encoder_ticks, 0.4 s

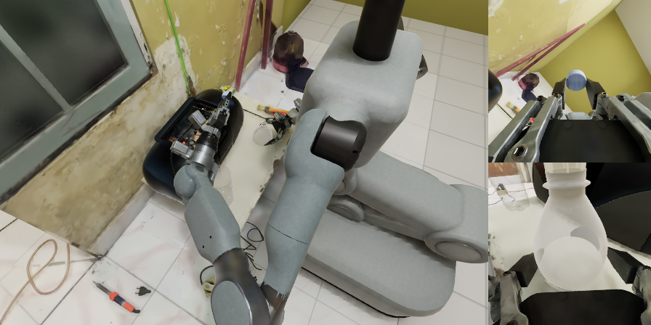R joints -102 46 17 108 13 11 -19, 279 -118 58, 59 68 -43, 77 -63 5, 95. L joints 65 -27 -6 -113 -98 23 50, 336 47 410, 16 -96 25, -60 10 79, 30. Camera 7 528 921, 26 -47 -84, -87 -48 0
886,2572,2238,3277,2200,2171,1826,95,2785,1738,1981,757,933,2313,2622,30

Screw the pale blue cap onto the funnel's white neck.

866,2513,2297,3381,2155,2118,1859,56,2773,1752,1999,737,916,2291,2568,16
